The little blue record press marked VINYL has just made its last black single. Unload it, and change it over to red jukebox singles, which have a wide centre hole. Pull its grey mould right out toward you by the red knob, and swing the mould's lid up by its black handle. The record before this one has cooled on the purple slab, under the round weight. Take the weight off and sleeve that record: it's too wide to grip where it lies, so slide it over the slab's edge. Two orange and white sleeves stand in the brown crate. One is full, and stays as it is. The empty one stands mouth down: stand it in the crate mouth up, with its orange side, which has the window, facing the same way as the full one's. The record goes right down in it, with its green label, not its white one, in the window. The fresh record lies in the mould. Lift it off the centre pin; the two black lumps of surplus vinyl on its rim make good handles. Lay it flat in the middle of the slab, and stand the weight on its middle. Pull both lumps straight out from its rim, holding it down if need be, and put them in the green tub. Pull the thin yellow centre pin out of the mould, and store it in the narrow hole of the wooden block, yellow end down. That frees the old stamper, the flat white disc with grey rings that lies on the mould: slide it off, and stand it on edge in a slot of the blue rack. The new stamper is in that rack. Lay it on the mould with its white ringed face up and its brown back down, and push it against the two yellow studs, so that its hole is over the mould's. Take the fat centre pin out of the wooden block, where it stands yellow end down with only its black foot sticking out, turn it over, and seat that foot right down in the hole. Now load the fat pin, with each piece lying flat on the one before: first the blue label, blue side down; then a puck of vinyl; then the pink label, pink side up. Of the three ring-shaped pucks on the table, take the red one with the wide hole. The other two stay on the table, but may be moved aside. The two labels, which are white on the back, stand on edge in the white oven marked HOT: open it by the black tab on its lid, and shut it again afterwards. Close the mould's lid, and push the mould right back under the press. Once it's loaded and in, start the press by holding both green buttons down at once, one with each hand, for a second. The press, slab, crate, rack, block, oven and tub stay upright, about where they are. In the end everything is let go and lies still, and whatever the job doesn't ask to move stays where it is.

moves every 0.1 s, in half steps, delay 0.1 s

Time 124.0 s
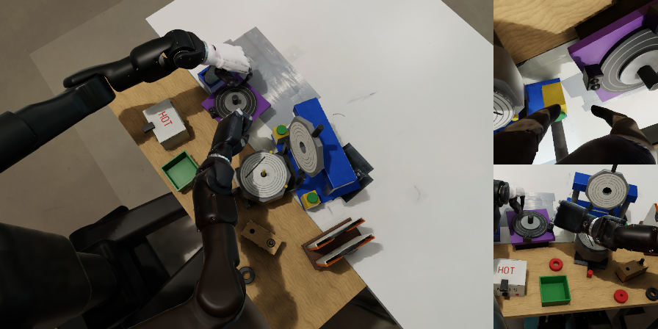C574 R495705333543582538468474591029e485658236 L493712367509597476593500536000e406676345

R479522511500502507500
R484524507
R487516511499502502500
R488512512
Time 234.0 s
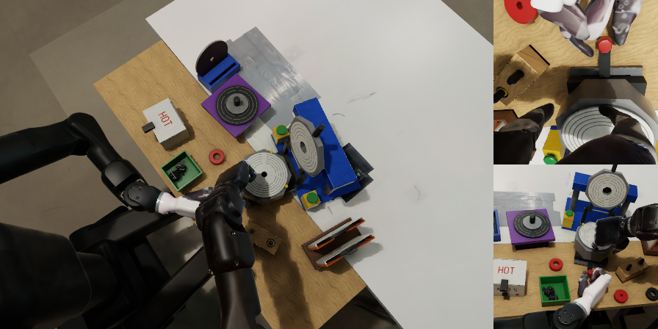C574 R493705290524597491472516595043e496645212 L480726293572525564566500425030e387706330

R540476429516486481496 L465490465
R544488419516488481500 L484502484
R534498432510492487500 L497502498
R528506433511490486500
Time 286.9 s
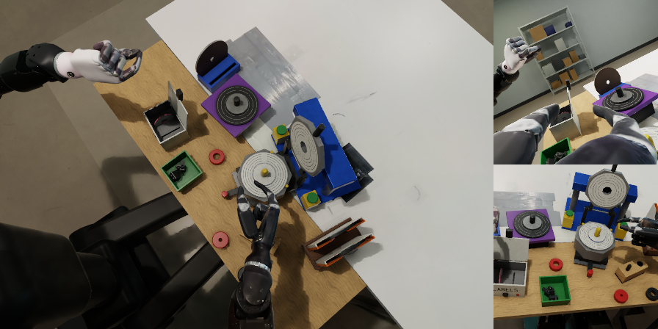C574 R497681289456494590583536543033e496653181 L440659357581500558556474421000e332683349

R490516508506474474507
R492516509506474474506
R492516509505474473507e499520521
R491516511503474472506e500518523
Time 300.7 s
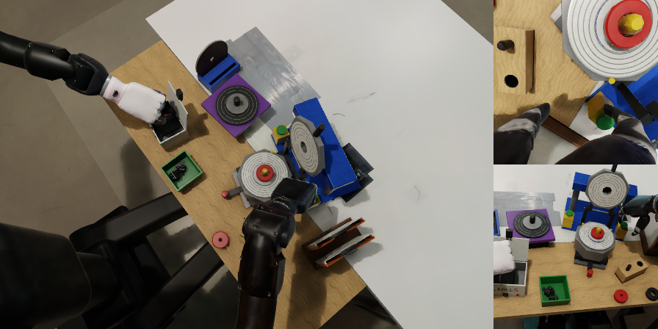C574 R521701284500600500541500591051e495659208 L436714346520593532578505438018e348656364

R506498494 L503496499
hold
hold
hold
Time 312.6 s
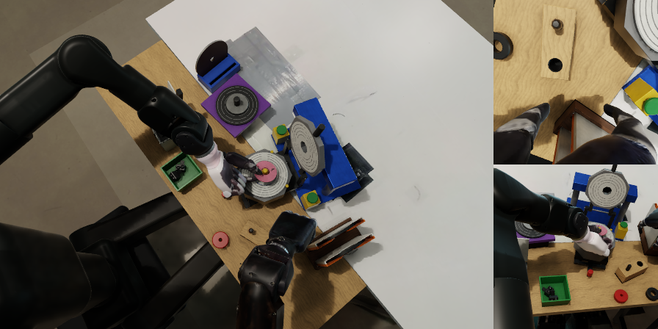C574 R519701266500600500541500591052e496659189 L504706302598518494481588457008e424635338

L479496497
L478498498
R480482514505498508500 L472492500
R461466530509494517500 L471482501
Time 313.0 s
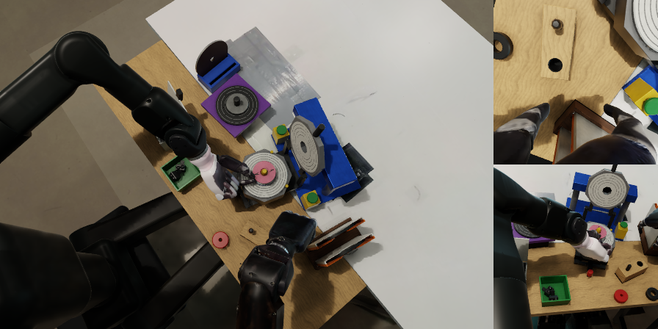C574 R517701266498600501541500591052e496658189 L498707300598519493480588456009e422634340

R454454542514490520500 L467478504499498497500
R458454551515490521500 L470464526490492497500
R462458556513492522500 L471454548480488498500
R464462560514492520500 L475448562478484498500
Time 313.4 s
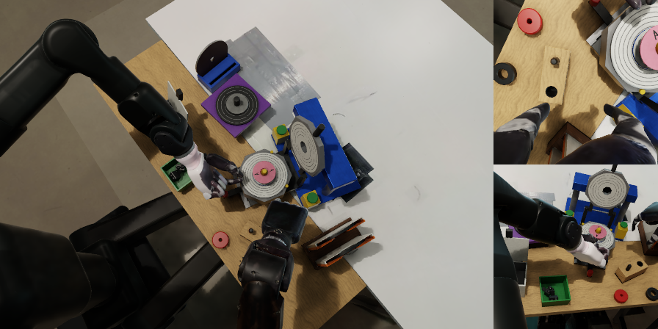C574 R509693274482598510537498593052e496657193 L491703304598519495481585451009e416631345

R459468564516492519496 L477448566478484498500
R455478564516492519500e500498535 L475450562476486497500
R452484565516492519500e497502536 L475448565476486497500
R470488543510496511500 L484466546485490498500
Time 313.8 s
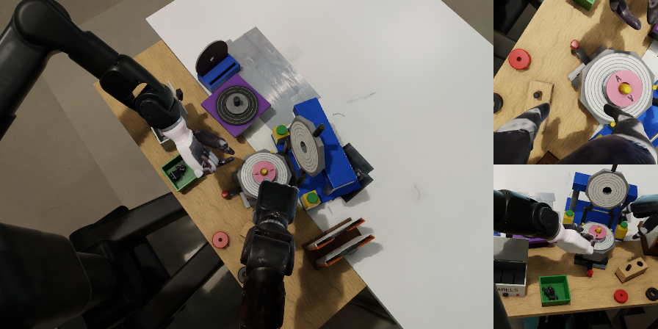C574 R502688284470594518533492594052e496657199 L487695313598519500485578439009e406628352

R465490542511496509500 L484466546483488497500
R455492552515496514500 L481458551479488497500
R442494561518494517500 L475450565476484497500
R456500542512496514500 L486466550485488498500
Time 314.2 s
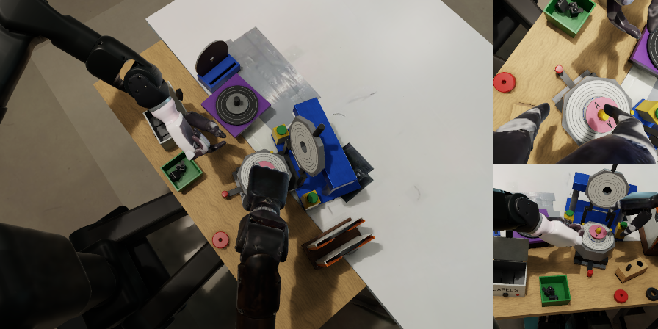C574 R495685294462588527532485594052e495659204 L481688323598520505490567427009e395627357

R456500542512496514500 L487464548486488496500
R453498551513498517500 L482458554480488498500
R443498559516496519500 L475450565476486497500e436506522
R455500543511496513500 L485462552486488496500e453510516
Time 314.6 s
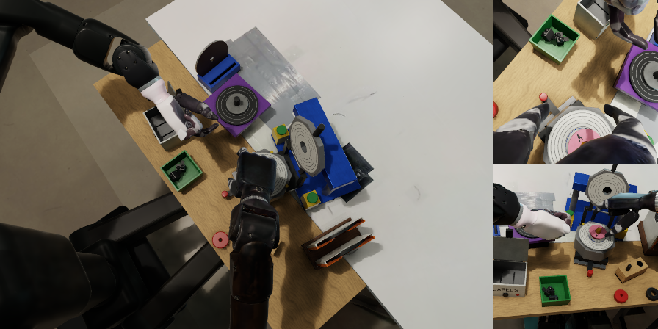C574 R487684303453581535533479592052e493664210 L478682331597521508494558419009e387627361

R458504543511496513495 L484466551483486497500
R455502555512498514495 L478462557479486499500
R448504564513498517500e467546555 L476452567478484498500
R456506546509496512500e473538542 L485462552486488496500
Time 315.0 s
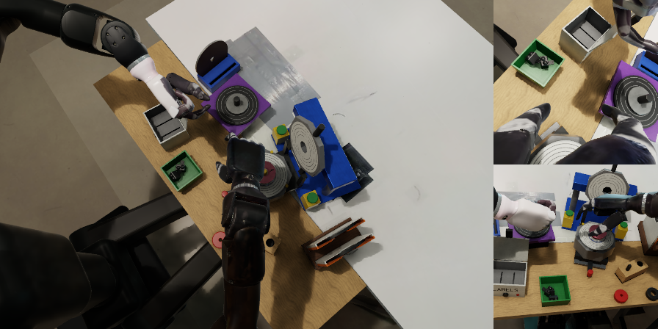C574 R481683313447574541534475591049e489669216 L473676341596524513500546411009e379628363

R456512546509496512500 L485464549486488496500
R454516554510498511500 L478458552480488498500
R449516565512498512500 L474450566479484497500e454508507
R456512546509496508500 L484464551486488496500e466510506
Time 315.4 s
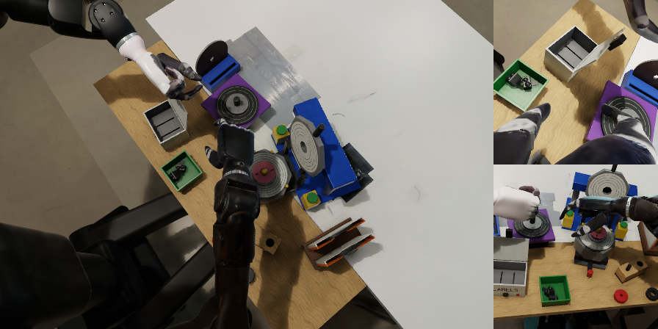C574 R474685322442568546536471589049e485674224 L469669349596524516506535407009e373627364

R461514546508496507500 L494484526495492497500
R460516555509498508500 L499496509
R454518566511498509500e451528555 L501494505
R458512547508498507500e461524542 L502494504
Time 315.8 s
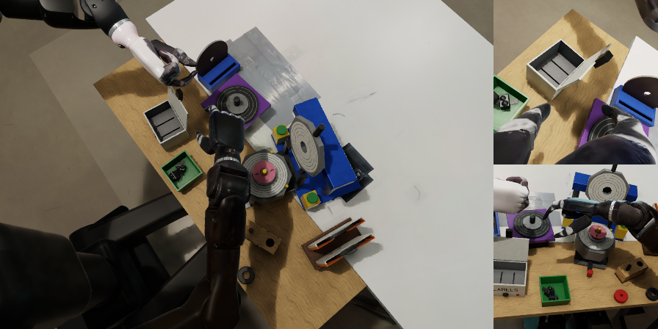C574 R469687332440563549536467587049e479678231 L468667352595524518509533406009e369628364

R458512543507498509500 L502496504
R464512544508498507500 L502496501
R467512543506498506500 L502496501
R467510536504498505500
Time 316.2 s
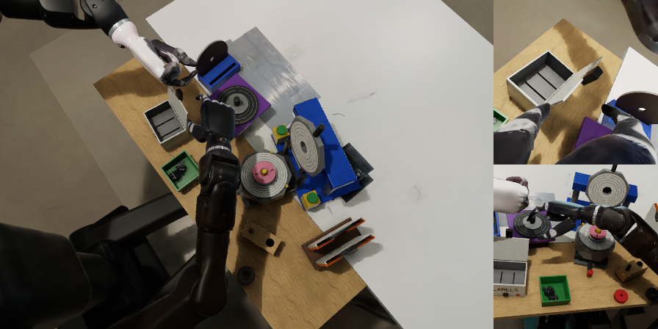C574 R463689340437557552538465586049e473680237 L468667353595524519510533406009e369628364

R477506523
R480504518503498502500
R484502519
R484504519503498502500
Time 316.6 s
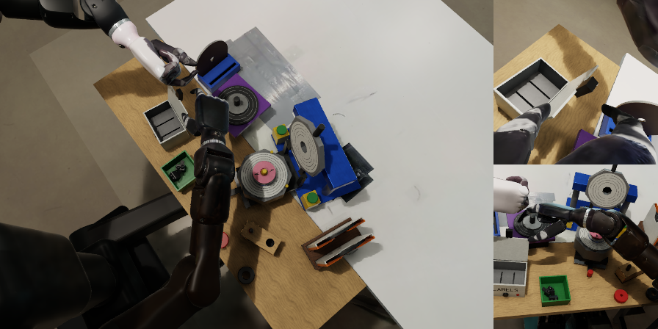C574 R460690343435555553538464585049e470681241 L468667353595524519510533406009e369628364

R484502516
R484502516
R486502515503500499500
R486502515504500500500
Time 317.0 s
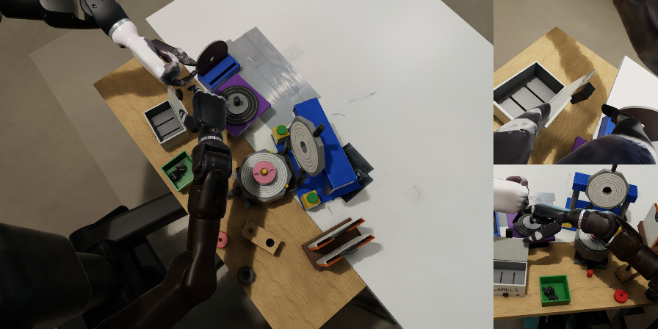C574 R458691346435554554539463584049e468681243 L468667353595524519510533406009e369628364

R488502509
R490502505
R493502503
hold
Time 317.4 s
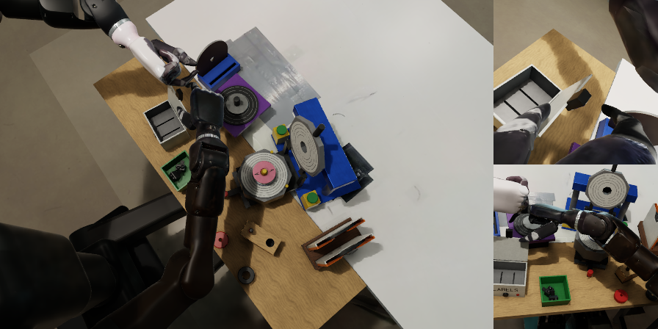C574 R457691347435553554539462584049e467681244 L468667353595524519510533406009e369628364

hold
hold
hold
hold
hold
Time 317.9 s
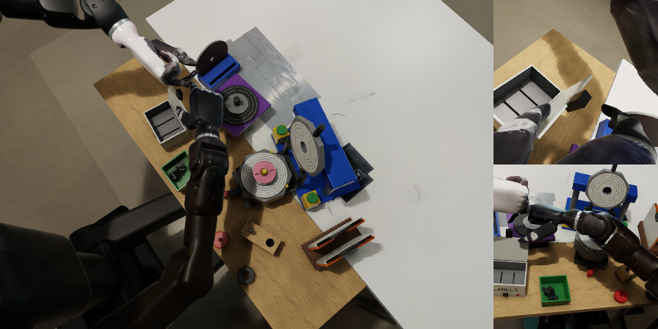C574 R457691348435553554538462584049e467681244 L468667353595524519510533406009e369628364

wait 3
R500512500
R498524499
R498532499
R497536498497498501500
R493522496 L524500484496498495505
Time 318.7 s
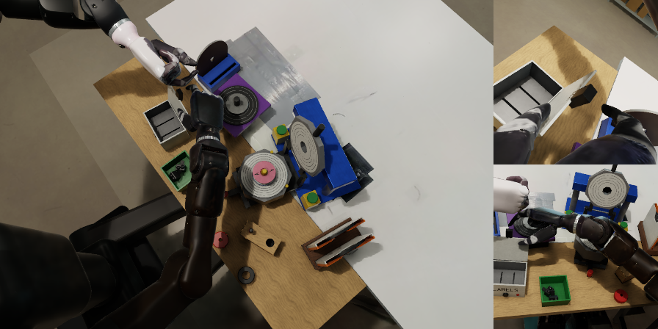C574 R456696348435553554538461584049e466683244 L468667353595524519510533406009e370629364

R491508495 L550498467493496491505
R491500495 L558500453493498489500
R478496487503500495500 L560500447493500489506
R466494479506500490500 L560502450493498489506
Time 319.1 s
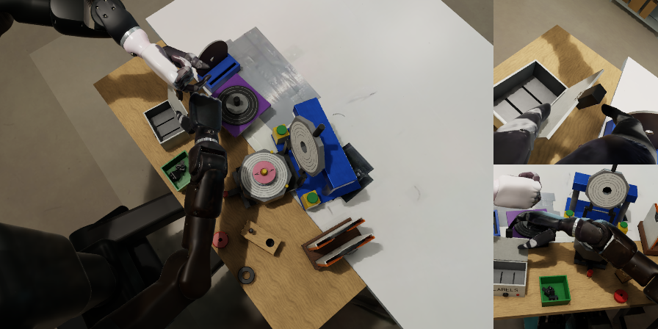C574 R454696347435554554538460584049e465685242 L478666347596518523517529406012e376631364

R461494476506498490500 L558500451493498489505
R464500474507500488500 L557502448492498490506e548538494
R463504473508500486500 L560500450493498489506e550544490
R461506472507500488500 L557504452493498489500
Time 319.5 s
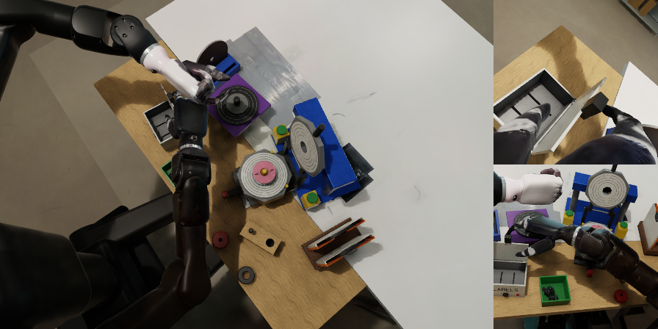C574 R446695343441557557533452581049e464690238 L490663339596511525522522405017e385635362

R463514473506500490500 L558508453492498490506
R463518473507500488500 L560504454493496489505
R464522474506500490500 L560500454495498490500
R466526475506500490500 L559500452495498490506
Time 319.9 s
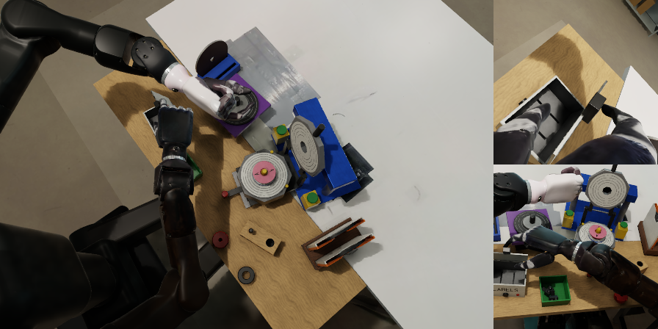C574 R439696339446559560528445579049e462696234 L501664331596507527526516405020e396642359

R468532476507500488500e463544476 L563500454494496487506e557552471
R469534477504500489500e456546476 L559500452494498487500e553556469
R464540478503498495500 L558508453492496490506
R465540481505498491500 L560508454492496490506
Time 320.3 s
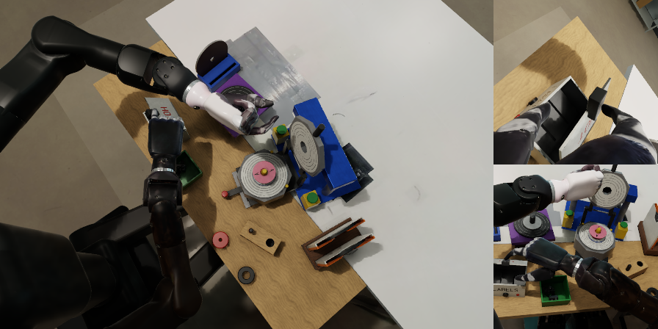C574 R435702335453561564523439575049e456702230 L513663323595500531531510405024e406649353

R471542483506500490500 L558502453493496489500
R475544483505500491500e459536475 L559498452494496487506
R479548485506500490500e457536474 L562500451494496487505e557548441
R479548488504500493500 L559502452493498489500e553552439
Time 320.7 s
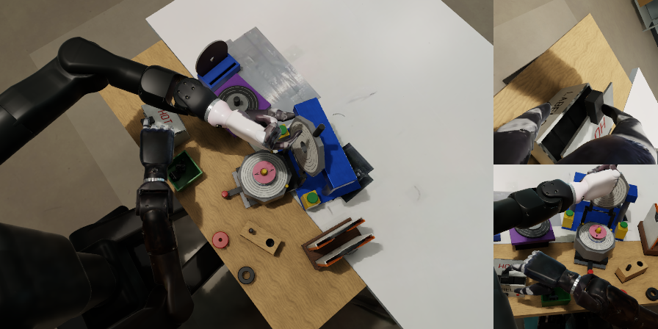C574 R430708333459561568516432571049e451707226 L525662315594492534535504406028e416654345

R486546492501500494500 L535508469493498496500
R492540493502500492500 L511510486
R496532495504500493500e479514488 L500504496
R496530495503500495500e481512489
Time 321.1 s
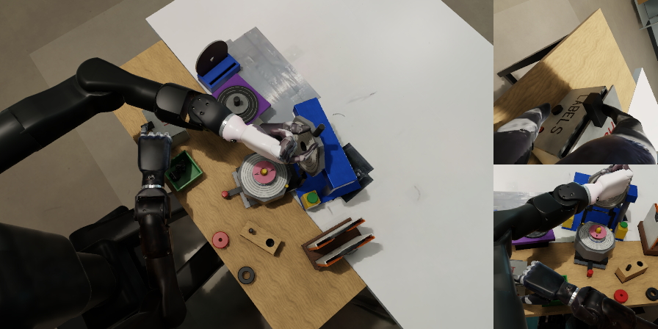C574 R428716331462561569511429569049e447710223 L529663310593492535535500406028e421659339

R498520496 L501504503e498516496
R499510497 L501504503e498516496
R499486497 L499504502
R499466495 L499504497
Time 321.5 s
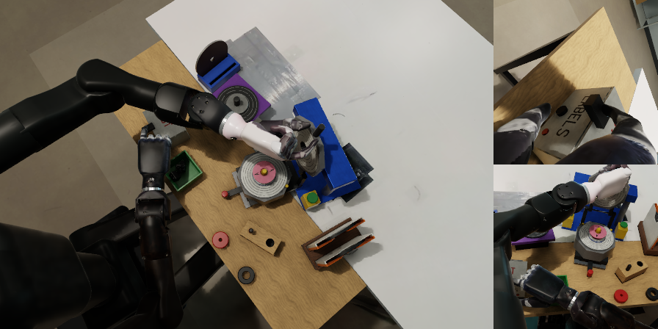C574 R428717331463561570512428569049e446712222 L529662312593492536536500407028e420661339

R498462468
R502464443
R509482447
R513500440e485522447
